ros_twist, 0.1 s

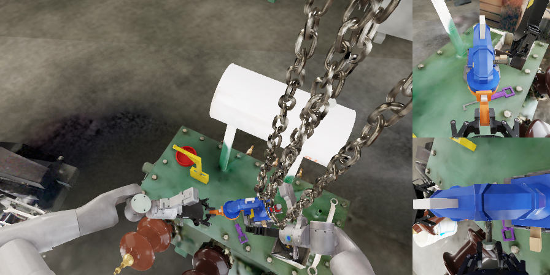R 430 -34 124, 0 66 -76, 42 -68 -60, 20. L 424 112 124, 46 -75 -47, -85 -53 1, 14. Camera 149 0 1107, 47 22 -86, 43 -90 0

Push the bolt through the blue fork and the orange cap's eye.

right_twist: {linear: {x: -0.001, y: 0.013, z: 0.000}, angular: {x: 0.00, y: 0.00, z: 0.00}}
right_gripper: {position: 0.000}
left_twist: {linear: {x: 0.000, y: 0.000, z: 0.000}, angular: {x: 0.00, y: 0.00, z: 0.00}}
left_gripper: {position: 0.000}
